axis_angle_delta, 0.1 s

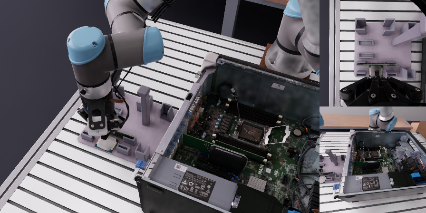R 503 -386 51, 0 0 -100, -1 100 0, 0. Camera 950 -21 828, -58 -27 -77, -41 91 0

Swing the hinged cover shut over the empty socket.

position: 0.1 0.0 0.3; rotation: -0.67 -0.74 0.04 0.1
